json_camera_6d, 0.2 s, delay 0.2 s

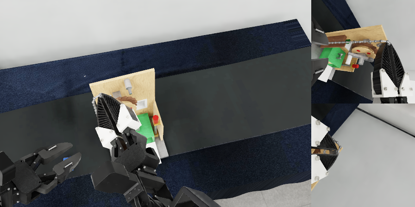R -124 -10 771, -42 -68 60, 72 -65 -23, 10. L -212 122 797, 63 -40 67, 72 62 -31, 26. Camera 1007, 0 -44 -90
{"right": {"position": [-0.124, -0.010, 0.771], "rotation": [-0.548, -0.337, -0.765, 0.722, -0.652, -0.230], "gripper": 0.010}, "left": {"position": [-0.212, 0.122, 0.797], "rotation": [0.289, -0.678, -0.675, 0.725, 0.616, -0.308], "gripper": 0.026}}

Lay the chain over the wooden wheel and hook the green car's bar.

{"right": {"position": [-0.124, -0.012, 0.769], "rotation": [-0.548, -0.334, -0.767, 0.723, -0.651, -0.232], "gripper": 0.000}, "left": {"position": [-0.212, 0.122, 0.797], "rotation": [0.289, -0.679, -0.675, 0.726, 0.615, -0.309], "gripper": 0.027}}
